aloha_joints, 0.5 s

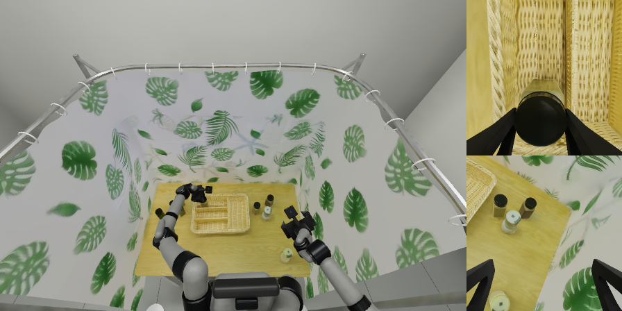R joints -135 108 -115 -142 78 48 9, 274 -257 411, 77 -2 -64, 30 -87 38, 89. L joints -46 35 -40 -65 -10 5 -76, 553 210 122, -2 -34 -94, -100 4 1, 43. Camera -66 33 1265, 65 -3 -76, -5 -100 -1
[-0.799, 0.617, -0.693, -1.140, -0.166, 0.088, -1.320, 0.48, -2.364, 1.891, -2.003, -2.472, 1.359, 0.844, 0.164, 0.99]

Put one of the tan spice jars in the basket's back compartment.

[-0.794, 0.615, -0.691, -1.136, -0.167, 0.085, -1.307, 0.00, -2.364, 1.891, -2.003, -2.472, 1.359, 0.844, 0.164, 0.99]
